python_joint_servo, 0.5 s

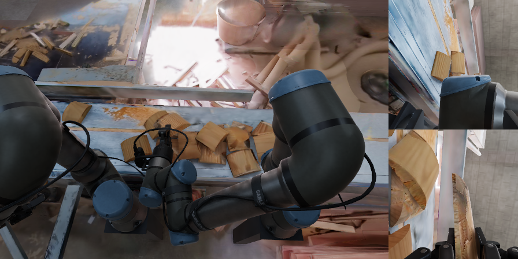R joints 12 -103 -121 -87 23 36, 292 154 251, 96 -4 -29, 29 11 95, 26. L joints 42 -93 -115 -129 82 86, 18 535 305, 73 -57 -37, 29 -23 93, 88. Camera -158 44 1037, 50 1 -86, 4 -100 1
right.servo_j([0.205, -1.804, -2.116, -1.519, 0.408, 0.635])
right.gripper.move(0.026)
left.servo_j([0.734, -1.618, -2.008, -2.255, 1.434, 1.502])
left.gripper.move(0.088)

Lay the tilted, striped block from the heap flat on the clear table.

right.servo_j([0.206, -1.667, -2.219, -1.761, 0.163, 0.865])
right.gripper.move(0.000)
